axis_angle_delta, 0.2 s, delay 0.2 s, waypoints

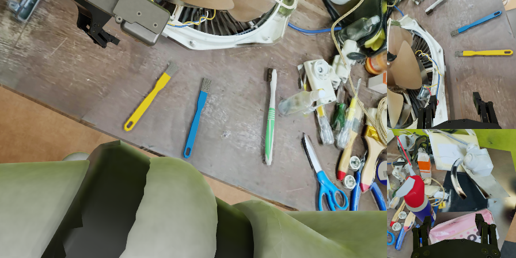R 368 -425 214, 75 34 -57, 41 -91 0, 72. L 291 293 130, 35 -55 -76, -92 -5 -39, 61. Camera -8 282 707, 34 -24 -91, 43 -82 38

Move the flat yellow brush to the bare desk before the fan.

left position: -0.7 -5.3 -3.1; rotation: 0.44 -0.10 -0.89 33.0; gripper: 5.4
